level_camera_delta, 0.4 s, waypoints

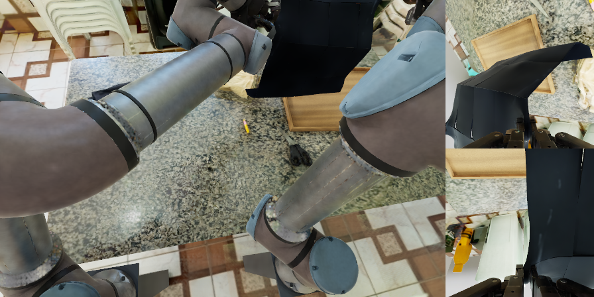R 517 363 729, -5 60 80, -100 -2 -5, 10. L 164 408 614, 65 66 38, -76 58 29, 9. Camera 777, 6 89 45, 100 -7 0

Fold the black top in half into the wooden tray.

R531497516503500500490 L533502518503501498491
